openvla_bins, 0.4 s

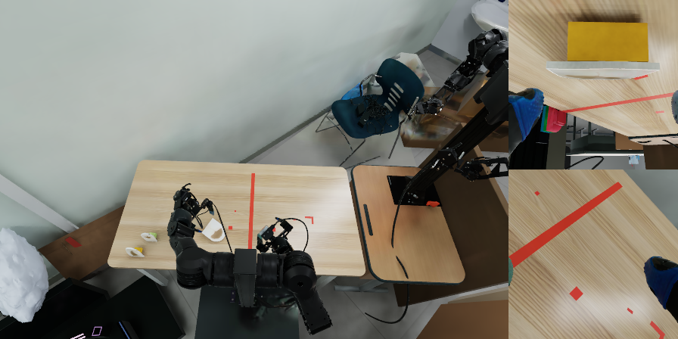R 59 248 1159, -36 -43 83, 72 -70 -5, 95. L -229 255 1282, 42 68 60, 50 -73 47, 94. Camera 1290, 2 -54 -84

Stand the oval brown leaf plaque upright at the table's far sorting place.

128 128 128 128 128 128 255 130 135 134 129 125 131 255
